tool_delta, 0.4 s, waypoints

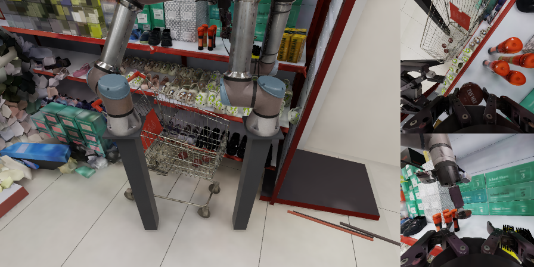R 184 357 1304, -3 12 99, 99 15 2, 87. L 153 345 1377, 15 99 3, -25 1 97, 66. Camera 492, 0 64 77, 100 -1 0

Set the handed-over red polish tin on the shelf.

R493493503500506483500 L493487526501500505483
